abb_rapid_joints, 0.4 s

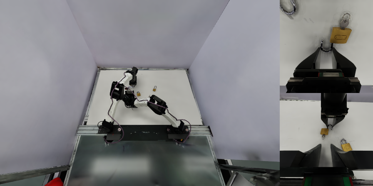R joints 63 141 95 8 59 32, 374 136 35, 95 -2 -31, -2 -100 2, 34. L joints -22 144 124 -52 -7 -21, 499 114 19, 34 0 -94, 0 100 0, 28. Camera -198 40 992, 52 0 -86, 0 -100 1
T_ROB_R: MoveAbsJ [63.1,140.5,94.7,7.7,59.2,31.7], vmax, fine, tool0;
T_ROB_R: g_MoveTo 34.2;
T_ROB_L: MoveAbsJ [-22.1,143.9,124.5,-52.2,-7.1,-20.9], vmax, fine, tool0;
T_ROB_L: g_MoveTo 27.7;

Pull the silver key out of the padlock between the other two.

T_ROB_R: MoveAbsJ [61.2,142.8,99.7,7.6,56.0,29.0], vmax, fine, tool0;
T_ROB_R: g_MoveTo 33.5;
T_ROB_L: MoveAbsJ [-21.8,144.5,125.8,-53.2,-6.8,-20.5], vmax, fine, tool0;
T_ROB_L: g_MoveTo 0.0;
